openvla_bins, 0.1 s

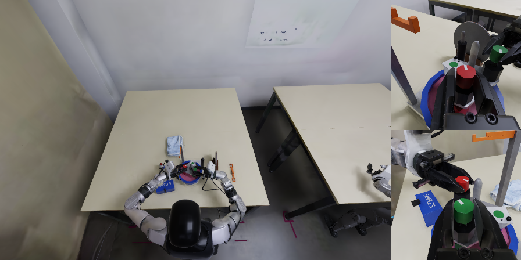R -7 244 956, -96 -22 20, 29 -73 62, 22. L -65 229 968, 83 -31 46, 53 69 -50, 21. Camera 1072, -2 -62 -79

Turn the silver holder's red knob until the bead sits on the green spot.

128 128 128 128 129 128 0 128 128 128 129 119 117 0
